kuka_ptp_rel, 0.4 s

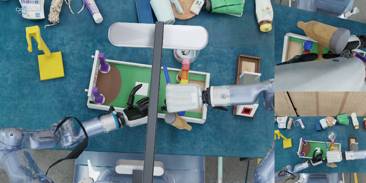R joints 71 -56 -12 -86 -133 71 12, 297 -93 200, -6 14 -99, -18 97 15, 11, tips -5 99 110, -22 107 140, -25 79 89, -39 79 74, -58 82 68. L joints -35 -106 -17 -71 131 42 135, 377 -4 128, 97 -13 19, -3 -89 -45, 35, tips 4 93 124, 24 123 145, 24 77 86, 39 75 74, 56 75 66. Camera 32 7 1244, 28 2 -96, 6 -100 0

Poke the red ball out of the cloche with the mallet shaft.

R: PTP_REL {A1 -17.44, A2 9.04, A3 -3.27, A4 -14.77, A5 -3.83, A6 -5.86, A7 -30.18}
R: GRIP(0.5)
L: PTP_REL {A1 0.08, A2 -0.10, A3 -0.03, A4 0.00, A5 0.02, A6 -0.05, A7 0.01}
L: GRIP(42.8)
